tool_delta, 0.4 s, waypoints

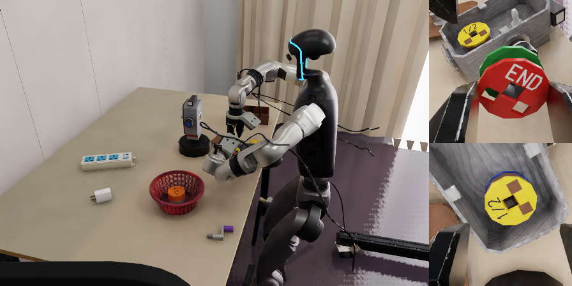R 74 663 1152, 1 100 -1, -56 0 -83, 53. L 56 659 1019, 38 39 84, 83 26 -50, 38. Camera 756, 0 51 86, 100 0 0

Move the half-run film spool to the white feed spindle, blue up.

R500499518500500500494 L500500500500500500462
